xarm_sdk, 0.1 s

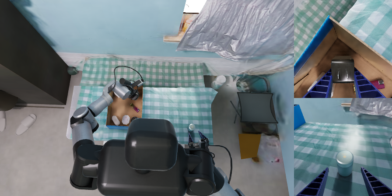R 199 -326 72, 91 24 -34, 25 -97 -1, 66. L 467 82 59, 25 -32 -91, -77 -63 1, 38. Camera 27 -12 1341, 30 1 -95, 3 -100 0
right.set_servo_cartesian([198.7, -326.0, 71.6, -178.9, -70.2, 13.7])
right.set_gripper_position(544)
left.set_servo_cartesian([466.7, 81.5, 59.0, 179.6, -23.9, -50.4])
left.set_gripper_position(311)

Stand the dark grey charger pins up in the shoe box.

right.set_servo_cartesian([194.6, -327.0, 64.7, -179.1, -69.8, 13.9])
right.set_gripper_position(547)
left.set_servo_cartesian([467.0, 81.5, 56.0, 179.4, -24.0, -50.3])
left.set_gripper_position(0)
